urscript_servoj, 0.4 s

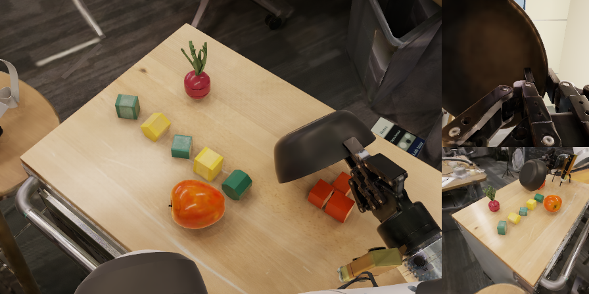R joints -48 57 13 -76 76 75 -41, 657 -180 141, 35 92 18, -6 -16 98, 18. Camera 193 -304 793, 44 35 -83, 62 -78 0
servoj([-0.8435, 0.9926, 0.2249, -1.3240, 1.3324, 1.3147, -0.7232])
rq_move(203)

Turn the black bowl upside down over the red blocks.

servoj([-0.8409, 0.9679, 0.1878, -1.2919, 1.2661, 1.3263, -0.6989])
rq_move(214)
